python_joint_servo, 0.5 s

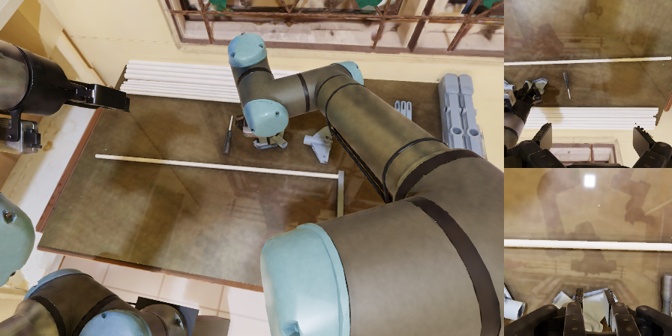R joints 114 -61 88 -117 -92 22, 540 106 91, 0 -4 -100, -6 100 -4, 24. L joints 72 -127 112 -103 -83 -15, 370 333 428, 49 -1 -87, 1 100 -1, 87. Camera 102 -15 811, 42 17 -89, 19 -98 -9
right.servo_j([1.996, -1.059, 1.541, -2.042, -1.610, 0.377])
right.gripper.move(0.024)
left.servo_j([1.265, -2.221, 1.956, -1.806, -1.446, -0.255])
left.gripper.move(0.087)

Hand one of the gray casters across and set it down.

right.servo_j([1.789, -1.284, 1.873, -2.145, -1.665, 0.241])
